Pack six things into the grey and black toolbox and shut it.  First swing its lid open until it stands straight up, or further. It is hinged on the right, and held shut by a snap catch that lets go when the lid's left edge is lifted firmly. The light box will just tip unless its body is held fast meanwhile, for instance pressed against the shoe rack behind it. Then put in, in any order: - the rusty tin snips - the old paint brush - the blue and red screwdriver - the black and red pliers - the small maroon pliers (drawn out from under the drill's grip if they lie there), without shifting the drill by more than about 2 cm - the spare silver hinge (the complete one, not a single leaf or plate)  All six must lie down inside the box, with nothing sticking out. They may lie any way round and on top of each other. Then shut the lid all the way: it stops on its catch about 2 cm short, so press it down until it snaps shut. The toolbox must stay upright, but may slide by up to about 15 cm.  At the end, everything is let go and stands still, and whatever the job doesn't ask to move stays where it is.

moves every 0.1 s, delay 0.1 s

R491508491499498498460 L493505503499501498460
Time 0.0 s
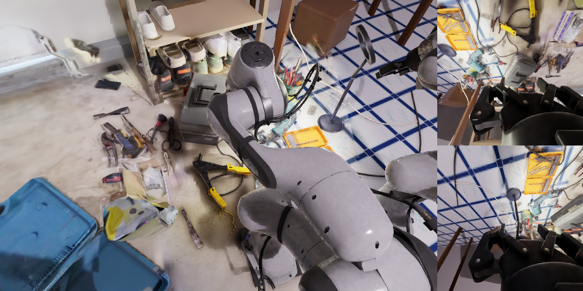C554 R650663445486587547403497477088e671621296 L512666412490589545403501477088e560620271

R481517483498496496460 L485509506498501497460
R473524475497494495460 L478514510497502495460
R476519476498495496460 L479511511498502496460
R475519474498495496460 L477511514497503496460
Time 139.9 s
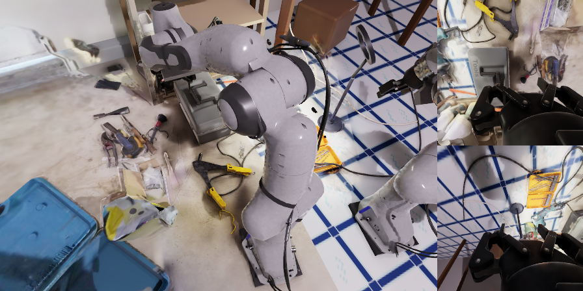C554 R654676434493593536402499482088e710640304 L460694454500600500407500463088e526601357

L503498498
L502498499
L502499499
hold
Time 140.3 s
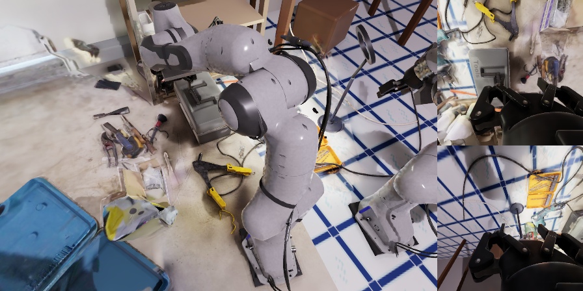C554 R654676434493593536402499482088e710640304 L461693454501600500407501464088e526601357

hold
hold
hold
hold
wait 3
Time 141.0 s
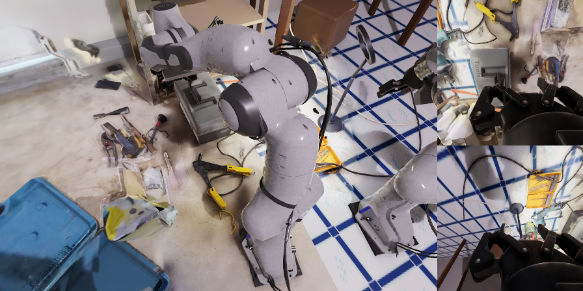C554 R654676434493593536402499482088e710640304 L462693454501600501407501464088e527600356

hold
hold
hold
hold
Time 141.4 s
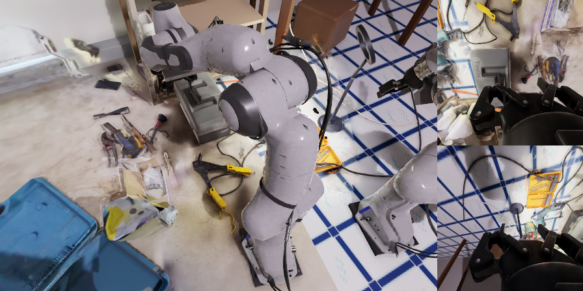C554 R655676434493593536402499482088e710640304 L462693454501600501407501464088e527600356

done
